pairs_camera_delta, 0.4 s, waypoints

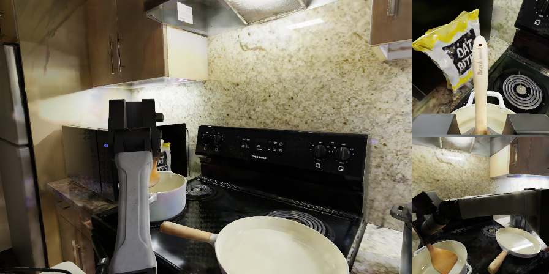R -199 91 902, 6 44 89, 100 -2 -6, 15. Camera 386, -3 -99 -14

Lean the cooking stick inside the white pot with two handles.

position x=+8 y=+58 z=+12 rotation rx=+1.4 ry=+2.2 rz=-0.4 grip=-15
